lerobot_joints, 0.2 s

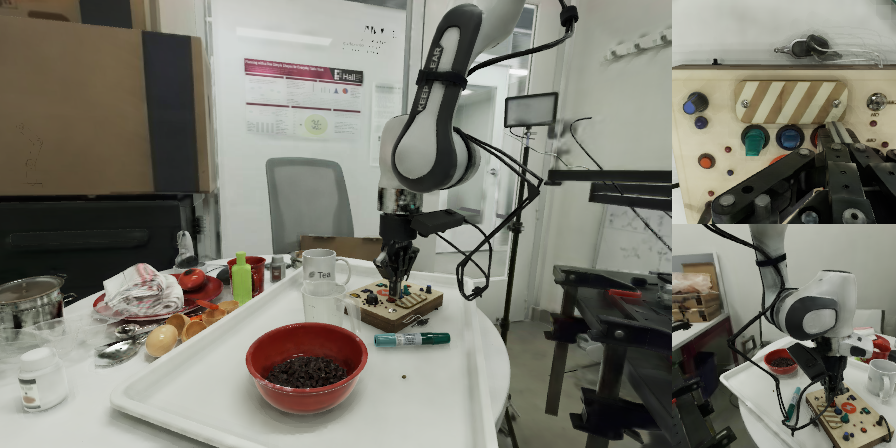R joints -15 39 -2 -130 1 170 5, 485 -147 59, 0 0 -100, 38 92 0, 0. Camera 350 487 312, 38 -91 -17, -92 -39 1
{"j1.pos": -15.3, "j2.pos": 39.5, "j3.pos": -1.6, "j4.pos": -129.8, "j5.pos": 1.3, "j6.pos": 170.0, "j7.pos": 4.5, "grip.pos": 0}

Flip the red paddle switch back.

{"j1.pos": -15.5, "j2.pos": 39.0, "j3.pos": -1.6, "j4.pos": -129.5, "j5.pos": 1.3, "j6.pos": 169.5, "j7.pos": 4.2, "grip.pos": 0}
